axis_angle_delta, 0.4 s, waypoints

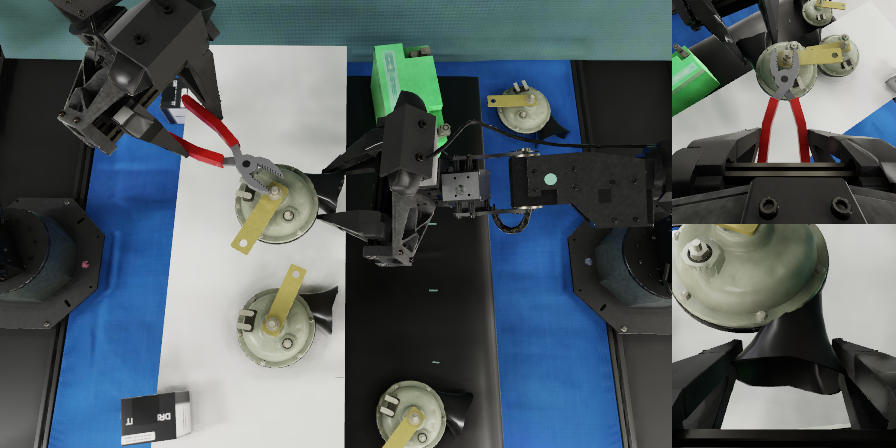R 28 7 272, 9 88 -46, 99 -11 0, 47. L 69 137 343, -30 -40 -86, -83 55 4, 46. Camera -166 -4 811, 28 0 -96, 1 -100 0

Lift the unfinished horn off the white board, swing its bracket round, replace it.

right position: 0.0 0.0 0.0; rotation: 0.00 0.47 -0.88 0.1; gripper: 0.3
left position: -0.6 -1.0 -0.6; rotation: 0.31 0.11 -0.94 2.3; gripper: 4.4
